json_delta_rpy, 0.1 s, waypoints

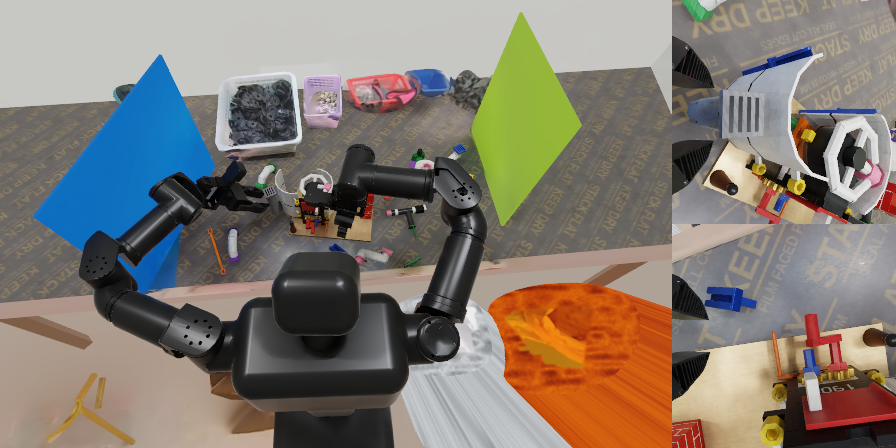R 414 -63 105, 6 7 -100, 96 -27 4, 26. L 532 204 112, 29 -64 -71, -91 -42 1, 45. Camera -167 -34 1178, 49 0 -87, -3 -100 -1

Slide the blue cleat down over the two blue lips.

{"right": {"position": {"x": -5.8, "y": 20.7, "z": -15.0}, "rotation": {"roll": -2.4, "pitch": 1.5, "yaw": -4.9}, "grip": 0.29}, "left": {"position": {"x": 0.4, "y": 0.7, "z": 0.5}, "rotation": {"roll": -0.5, "pitch": -0.3, "yaw": -0.3}}}
